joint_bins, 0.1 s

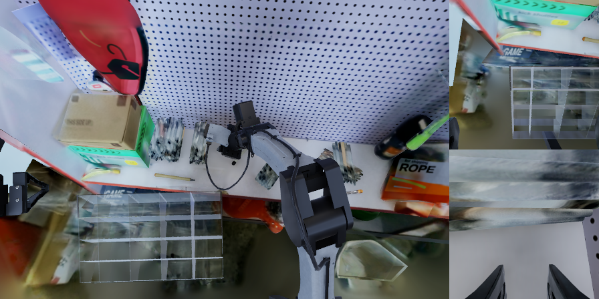R joints 14 129 93 -25 -24 -61, 500 -37 29, 34 50 -80, 94 -23 26, 33. L joints 34 84 103 -87 15 31, 266 358 297, 45 -1 -89, 0 -100 1, 98. Camera 108 -30 706, 48 -2 -88, -5 -100 0

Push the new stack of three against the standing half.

128 127 127 129 128 129 84 128 128 128 128 128 128 255
